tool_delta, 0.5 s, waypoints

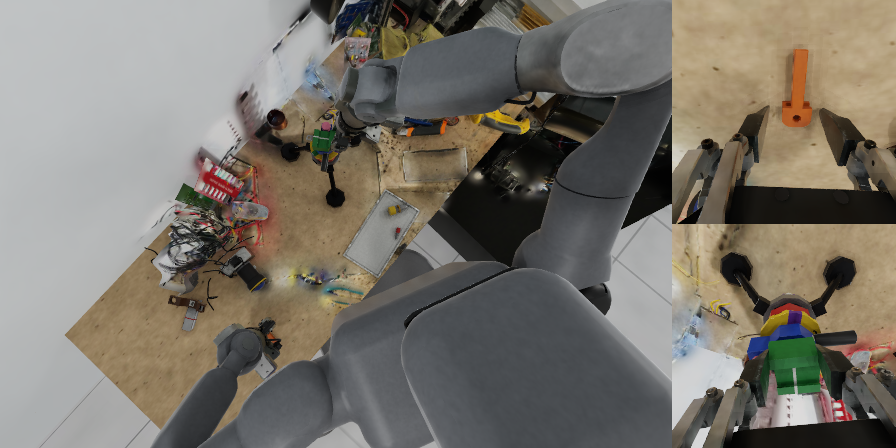R -5 872 322, -26 96 6, -14 3 -99, 46. L -216 1080 -191, -2 100 -1, -73 -2 -68, 50. Camera 1094, 0 99 12, 100 0 0

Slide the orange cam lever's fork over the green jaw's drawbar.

R500500500500500500454 L499499498500501499460
